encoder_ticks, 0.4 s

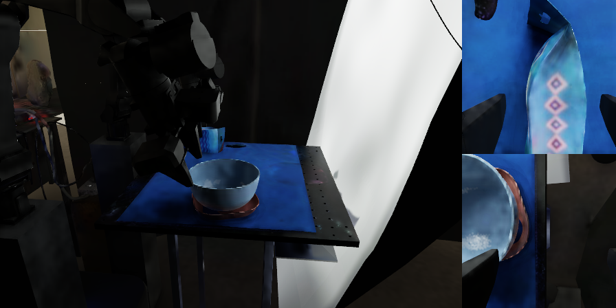R joints -14 103 91 -62 -17 -10, 394 -295 149, 33 22 -92, 1 -97 -23, 70. L joints -21 96 68 -51 -4 -20, 319 142 70, 19 0 -98, -1 -100 0, 61. Camera 511 -755 354, -11 92 -37, 99 11 0
1893,3216,3085,1338,1857,1940,70,1813,3145,2823,1465,2003,1822,61

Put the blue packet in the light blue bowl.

1812,3221,3165,1242,1837,1856,69,1814,3150,2816,1478,2003,1822,20
